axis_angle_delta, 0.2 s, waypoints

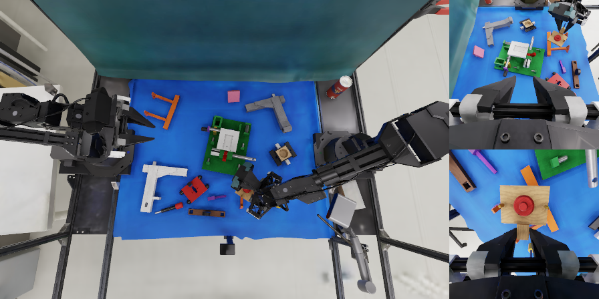R -164 -120 102, -3 8 -100, 84 -53 -7, 19. L 3 208 300, 3 -82 -58, -100 -3 -1, 28. Camera -147 15 801, 21 -2 -98, 2 -100 2

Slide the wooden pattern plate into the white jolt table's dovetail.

right position: 0.9 9.0 1.0; rotation: -0.02 -0.15 -0.99 37.9; gripper: 0.0
left position: 0.1 0.0 0.0; rotation: -0.18 -0.40 0.90 0.9; gripper: 2.9
